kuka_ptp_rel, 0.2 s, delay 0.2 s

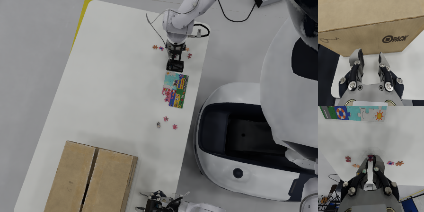R joints -25 -39 8 -91 -57 -37 54, 319 -269 21, -3 -1 -100, 100 -1 -3, 12. L joints 88 -26 -54 -104 36 31 23, 351 340 113, 92 -5 -38, -10 -99 -11, 41. Camera 310 204 968, 4 -23 -97, -99 -16 0

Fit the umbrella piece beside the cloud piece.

R: PTP_REL {A1 -0.04, A2 -0.13, A3 -0.07, A4 0.08, A5 -0.01, A6 -0.12, A7 -0.09}
R: GRIP(9.0)
L: GRIP(41.6)
